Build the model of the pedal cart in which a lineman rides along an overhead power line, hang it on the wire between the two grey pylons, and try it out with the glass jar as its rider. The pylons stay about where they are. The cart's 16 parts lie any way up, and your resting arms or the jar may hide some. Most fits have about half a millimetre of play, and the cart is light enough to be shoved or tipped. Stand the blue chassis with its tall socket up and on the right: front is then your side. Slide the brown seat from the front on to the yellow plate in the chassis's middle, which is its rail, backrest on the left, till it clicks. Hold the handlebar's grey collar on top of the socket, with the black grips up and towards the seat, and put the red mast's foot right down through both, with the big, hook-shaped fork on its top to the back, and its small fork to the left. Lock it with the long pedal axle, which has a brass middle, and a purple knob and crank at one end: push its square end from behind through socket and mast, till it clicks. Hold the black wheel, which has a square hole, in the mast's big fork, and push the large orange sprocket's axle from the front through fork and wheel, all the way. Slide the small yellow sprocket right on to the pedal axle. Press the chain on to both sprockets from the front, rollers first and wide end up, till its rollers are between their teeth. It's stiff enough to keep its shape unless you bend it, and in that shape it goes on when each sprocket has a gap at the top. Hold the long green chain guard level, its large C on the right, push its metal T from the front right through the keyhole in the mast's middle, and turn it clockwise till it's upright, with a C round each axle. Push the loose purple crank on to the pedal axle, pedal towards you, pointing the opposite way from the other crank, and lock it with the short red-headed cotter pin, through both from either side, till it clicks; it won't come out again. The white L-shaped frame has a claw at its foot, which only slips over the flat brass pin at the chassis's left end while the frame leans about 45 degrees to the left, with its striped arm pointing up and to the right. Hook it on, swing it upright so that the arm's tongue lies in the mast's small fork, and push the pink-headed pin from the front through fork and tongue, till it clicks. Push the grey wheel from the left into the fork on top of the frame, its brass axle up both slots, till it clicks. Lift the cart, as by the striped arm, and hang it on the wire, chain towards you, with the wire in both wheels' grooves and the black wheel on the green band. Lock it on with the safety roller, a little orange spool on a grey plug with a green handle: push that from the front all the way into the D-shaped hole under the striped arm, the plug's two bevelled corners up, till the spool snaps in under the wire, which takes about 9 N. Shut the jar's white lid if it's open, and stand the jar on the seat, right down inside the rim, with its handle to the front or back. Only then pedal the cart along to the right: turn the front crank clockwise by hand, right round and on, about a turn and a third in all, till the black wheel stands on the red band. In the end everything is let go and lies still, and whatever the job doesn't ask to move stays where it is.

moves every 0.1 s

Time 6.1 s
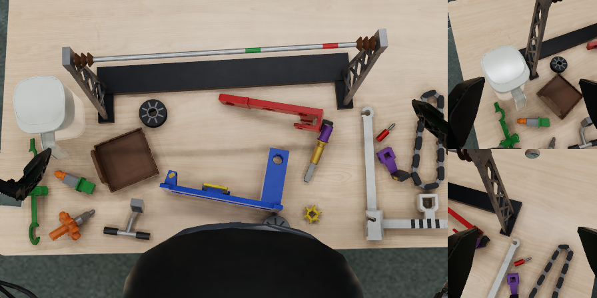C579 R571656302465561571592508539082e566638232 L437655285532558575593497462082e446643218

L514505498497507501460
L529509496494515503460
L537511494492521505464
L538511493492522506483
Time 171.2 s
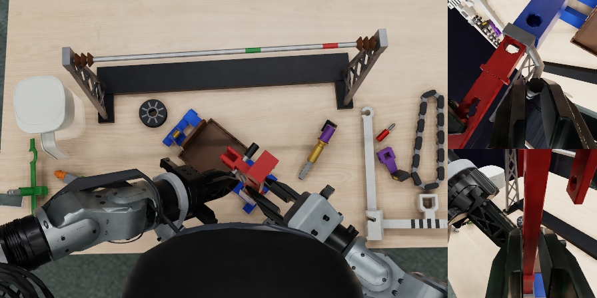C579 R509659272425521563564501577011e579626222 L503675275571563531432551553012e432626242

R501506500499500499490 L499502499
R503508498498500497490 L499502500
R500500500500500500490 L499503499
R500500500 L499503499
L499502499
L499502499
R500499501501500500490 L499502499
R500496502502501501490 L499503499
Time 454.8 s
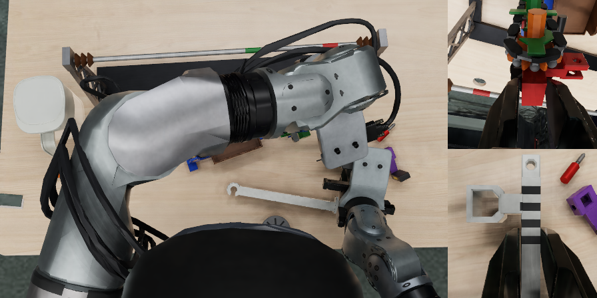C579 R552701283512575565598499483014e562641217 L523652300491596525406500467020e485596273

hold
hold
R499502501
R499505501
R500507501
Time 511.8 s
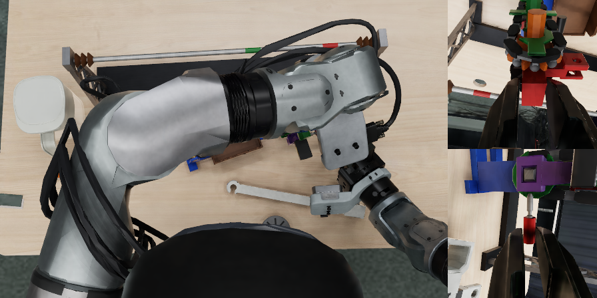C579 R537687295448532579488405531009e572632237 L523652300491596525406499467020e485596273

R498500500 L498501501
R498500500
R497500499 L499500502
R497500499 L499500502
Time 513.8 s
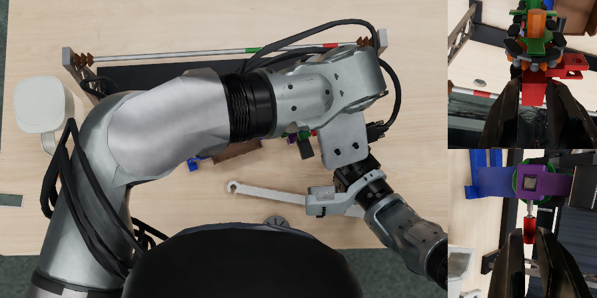C579 R536687295448532579489405530009e572632237 L523652300491596525406499467020e485596273

R496500499 L499500502
R496500499 L499500502
R496500499 L499501502
R495500498 L498501502
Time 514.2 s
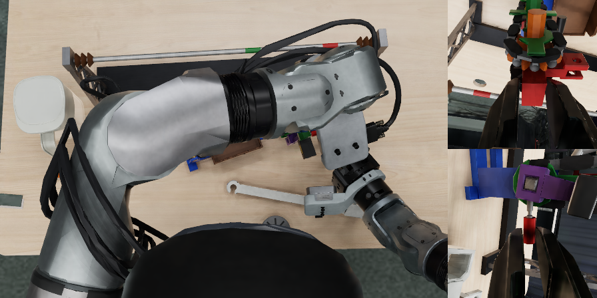C579 R535687295449532580488405530009e572632237 L523652300491596525406499467020e485596273

R495500498 L498500502
R495500498
R495500498 L499501502
R495500499 L499501502
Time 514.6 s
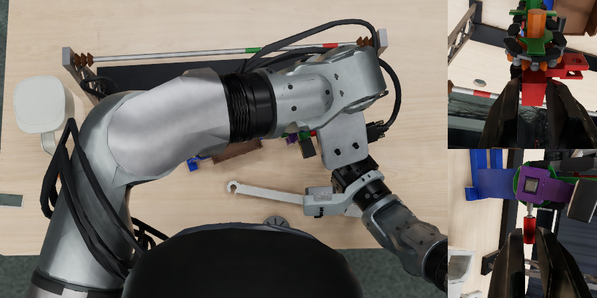C579 R535687295449532580488405530009e572632237 L523652300491596525406499467020e485596273

R495500498 L499500502
R496500499 L498500502
R495500499 L498501502
R496500498 L499501502
R496500499 L499500502
R495500499 L499500502
R496500498 L498501501
R496500498 L498501502
R495500499 L499501502
R495500498 L499500502
R496500499 L499500502
R496500499 L498501501
R496500498 L498501502
R496500498 L499501502
R495500499 L499500502
R495500499 L498500502
R496500498 L498501501
R496500498 L499501502
R495500499 L499501502
R495500499 L499500502
R496500498 L498500502
R496500498 L498501502
R495500499 L499501501
R496500499 L499501502
R497499499 L499500502
R498498500500500501492 L498500502
R498498500 L498501502
R498499500 L499501502
L499500502
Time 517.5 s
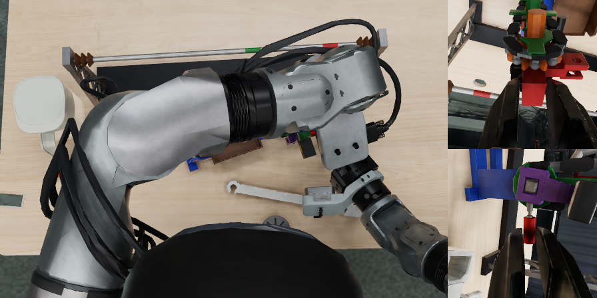C579 R535687295449532580488405530009e572632237 L523652300491596525406499467020e485596273

L498500502
L498501502
R498499500 L499501502
R498499500 L499500502
R498499500 L499500502
R498499500 L498501502
R498499500 L498501502
hold
L499500502
L499500502
L499500502
L499501502
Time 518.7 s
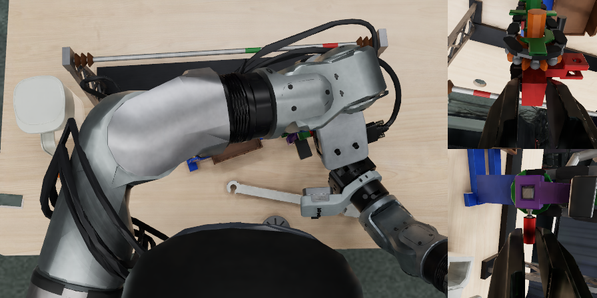C579 R534687294448531580489405530009e572632237 L523652300491596525406499467020e485596273

R502500501 L498501502
R502500501 L498500502
R502500501
R502500501 L499500502
R502500501 L499501502
R502500501 L499501502
R502500501 L498500502
R502500500 L498500502
hold
L499501502
L499501502
L499500502
R500501500501500500492 L498501502
R498501500 L498501502
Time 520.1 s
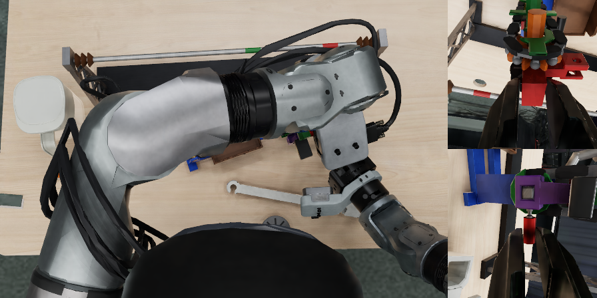C579 R534687295448531580489405530009e572632237 L523652300491596525406499467020e485596273

R498501499
R497501499 L499501502
R495501499
R495501498 L499501501
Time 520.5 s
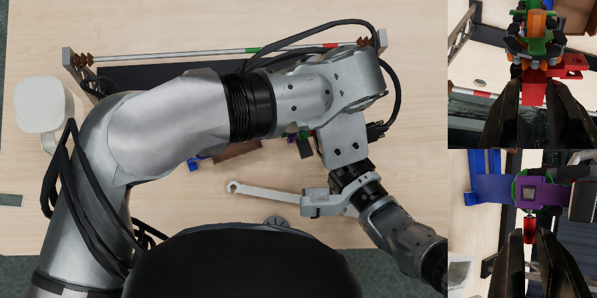C579 R534687294449531580489405529009e571633236 L523652300491597525405499467020e485596273

R494501498 L499500501
R493500498 L498500502
R493501498 L498500502
R493501498 L499501502
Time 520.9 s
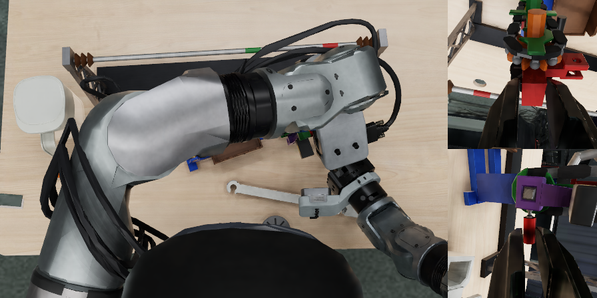C579 R534687294450531581489405529009e571633236 L523652300491597525405499467020e485596273

R492501498 L499501502
R491501497 L498500502
R491501497 L498500502
R491501498 L499500502
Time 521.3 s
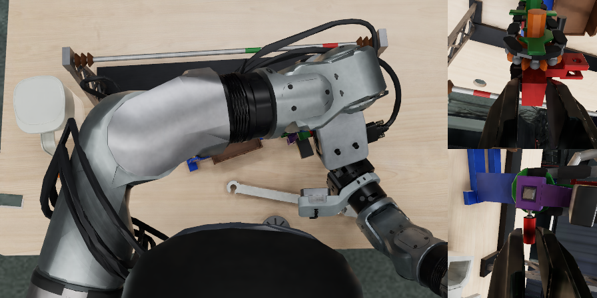C579 R534687294450530581488405529009e571633236 L523652300491597525406499467020e485596273

R492501498 L499500502
R492501498 L499500502
R492501498 L499501502
R492501498 L499501502
R492501498 L498500502
R492501498 L498500501
R492501498 L499501501
R494501497500499502492 L499501502
R495500497501499502492 L499500502
R496500498 L498500502
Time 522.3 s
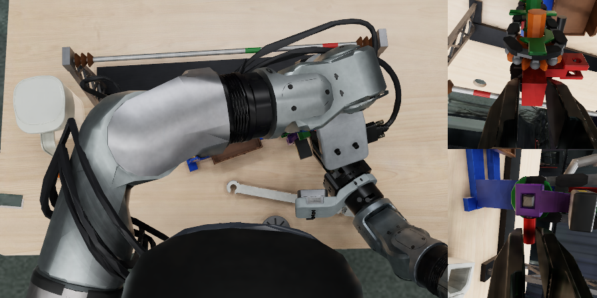C579 R533687294449530581490405528009e571633236 L523652300491597525406499467020e485596273

L498500502
L499500502
R500501499 L499501502
R499501499 L499501502
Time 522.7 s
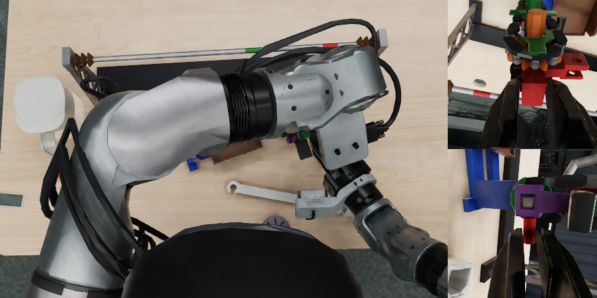C579 R533687294449529581490404528009e570634236 L523652300491597525406499467020e485596273

R499501498 L499500502
R498501498 L498501502
R498501498 L498501501
R497501498
R497501498 L499500502
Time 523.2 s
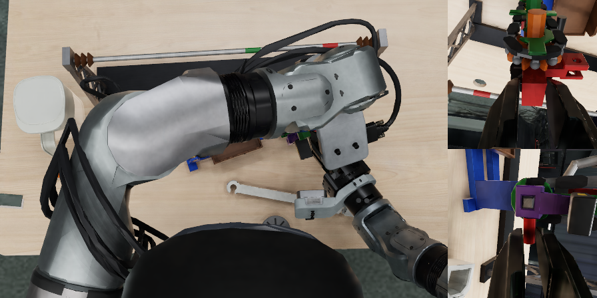C579 R532687294449529581490404527009e570634236 L523652300491597525406499467020e485596273

R497501498 L499500502
R498501498 L499501502
R498501498 L499501502
R498501498 L498500502
R498501498 L498500502
R498501498
R498501498 L499501502
R498501498 L499501502
R498500498 L499500502
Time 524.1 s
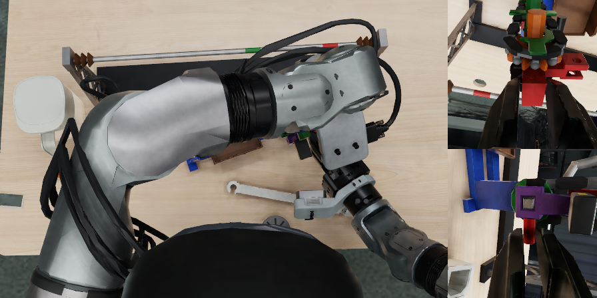C579 R532687294449528581490404527009e570634236 L523652300491597525406499467020e485596273

R498500499 L498501502
R498500499 L498501502
R498501499 L499501501
R498501499 L499501502
R499501499 L499500502
R500501499500500500492 L498500502
R500501499500500500519 L498500502
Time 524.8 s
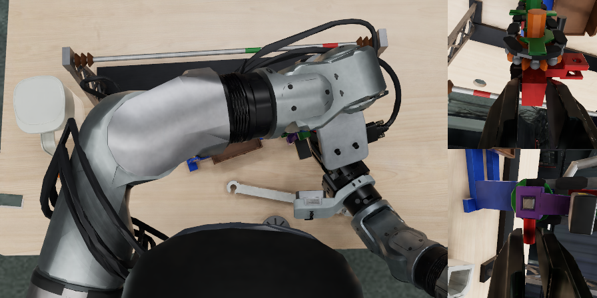C579 R532687294449528581490404527011e570634236 L523652300491597525406499467020e485596273

R500501499500500500519 L499501502
R500501499500500500514 L499501502
R504500501 L499500502
R504500502 L498500502
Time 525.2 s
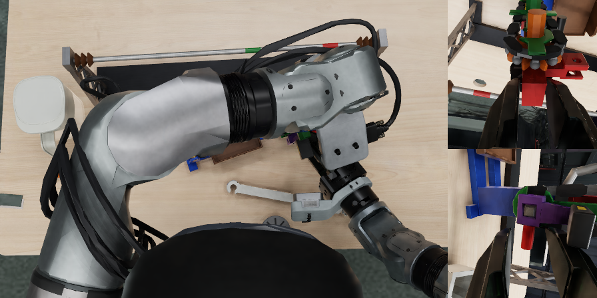C579 R531687293449529581490404528027e570634235 L523652300491597525406499467020e485596273

R504500502 L498501502
R504500502
R503499501 L499500502
R504498500 L499500502
R505497497 L499501502
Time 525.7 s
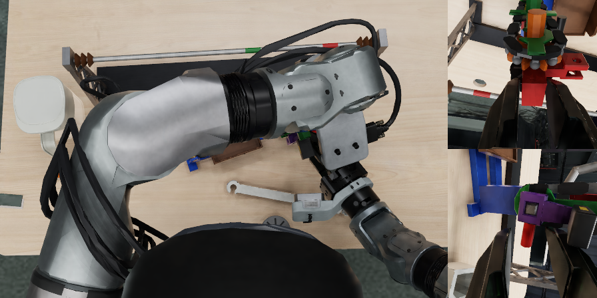C579 R532687293449529581490404528027e570634235 L523652300491597525406499467020e485596273

R507496494 L499501502
R509495492 L498500502
R509495492 L498500502
R507495493 L499501501
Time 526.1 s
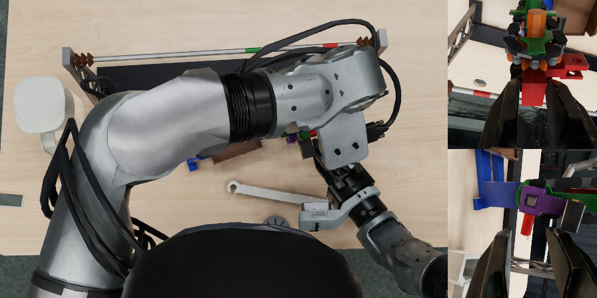C579 R534687290449529581490405528027e572633233 L523652300491597525406499467020e485596273

R506495494 L499501502
R505496497 L499500502
R506496497 L498500502
R506496496 L498500502
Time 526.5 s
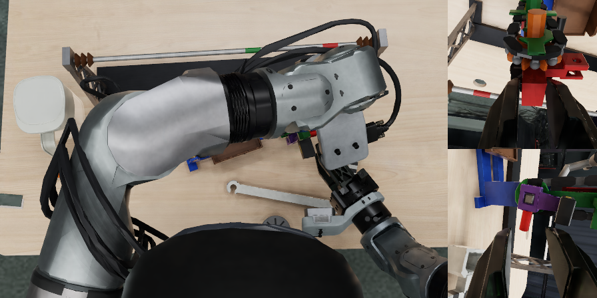C579 R535685287449529581490404528027e574632232 L523652300491597525406499467020e485596273

R507496495 L499501502
R505497497 L499501502
R504498500 L499500502
R503498501 L498500502
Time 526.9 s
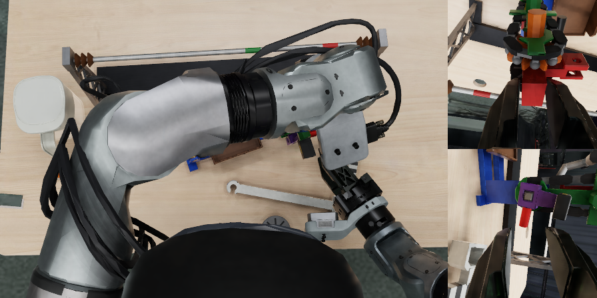C579 R535685286449528581490404528027e575631231 L523652300491597525406499467020e485596273

R504499501 L498501502
R503499501 L499501502
R504499501 L499500502
R504499501 L499500502
R504499501 L499501502
R504499501 L498501502
R503499501 L498500502
R503499501 L499501501
R503499501 L499501502
R504499501 L499500502
R504499501 L498500502
R503500501 L498501502
R502500501 L499501502
R502500500 L499500502
R502500500 L499500502
R502500500 L498501502
R502499501 L498500502
R502499501 L499500502
R502500501 L499500502
R502500501 L499501502
R502500500 L499501502
L498500502
R511490488497497493500 L498500502
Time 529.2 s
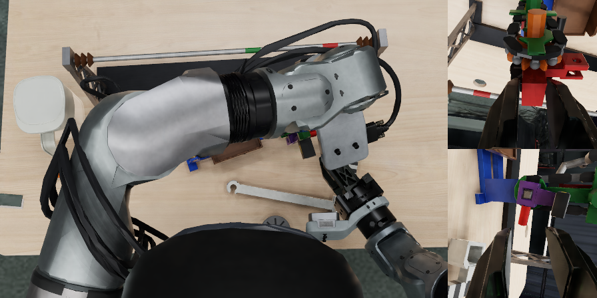C579 R537685285449530581489405528027e576629230 L523652300491597525406499467020e485596273

R519479476494493487500
R519471472493491484500 L499501502
R509470475492490485500 L499501502
R506472480492490484500 L499500502
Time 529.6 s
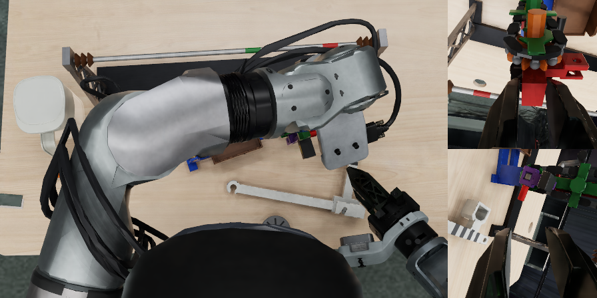C579 R545676277449548572466412534027e585613228 L523652300491597525406499467020e485596273

R505475483492490484500 L498500502
R502479486491490484500 L498501502
R501482488491490484500 L499501502
R499485492491490484500 L499500502
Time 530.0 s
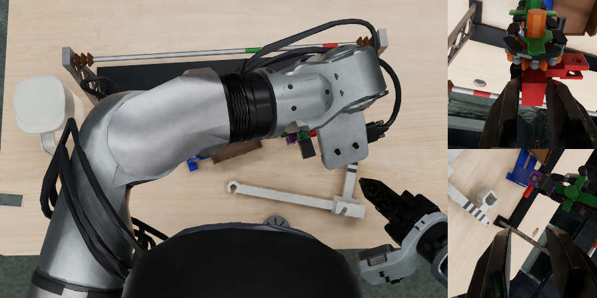C579 R547668272454565560444426538027e587599229 L523652300491597525406499467020e485596273

R497488495492490484500 L498500502
R496493498492490483500 L498500502
R497497499491490482500 L499501502
R498503501491490482510 L499501502
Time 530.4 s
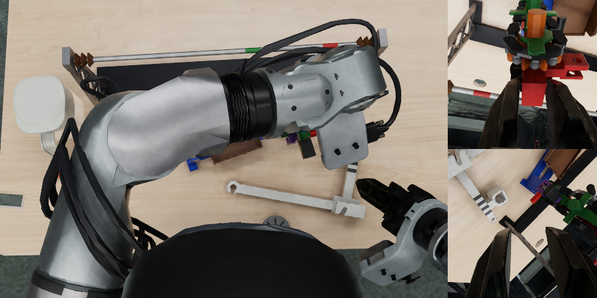C579 R546666271462580547426443537029e586594231 L523652300491597525406499467020e485596273

R499507502491490482510 L499500502
R500514503491490482505 L498500502
R503519504492491481500 L498500502
R506527505492491480500 L499501502
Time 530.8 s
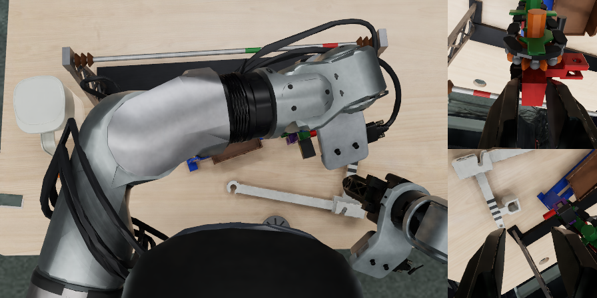C579 R544672272474591534412464531036e586600235 L523652300491597525406499467020e485596273

R508532505492491479500 L499501502
R511536504492492481500 L499500502
R513535503493493483500 L498500502
R514531502495495486500 L498500502
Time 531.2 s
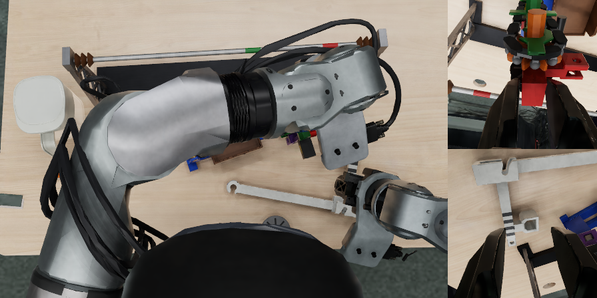C579 R546684273489597523404484524036e583611241 L523652300491597525406499467020e485596273

R511521502497497490500 L499501502
R510516503498498492500 L499500502
R507513504499498494500 L499500502
R506513503499498495500 L498501502
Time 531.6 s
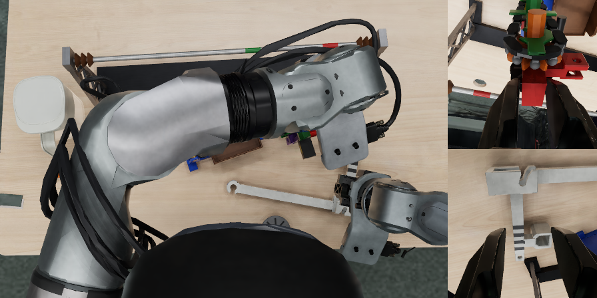C579 R548691272497598519402493521036e580616243 L523652300491597525406499467020e485596273

R505510503499498496500 L498500502
R504508504500499496500 L499501502
R503505504 L499501502
R503505504500499498500 L499500502
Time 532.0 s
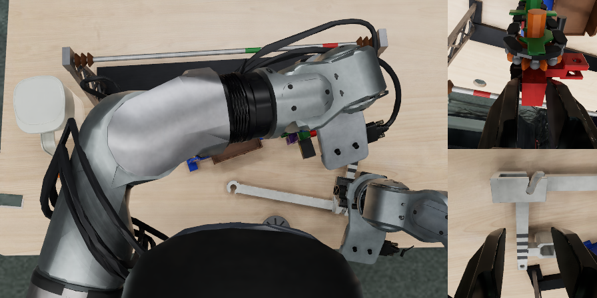C579 R549694272500598518402496519036e579618244 L523652300491597525406499467020e485596273

R504506504500499498500 L498500502
R503507503499499497500 L498500502
R502504503 L499501502
R502501504 L499501502
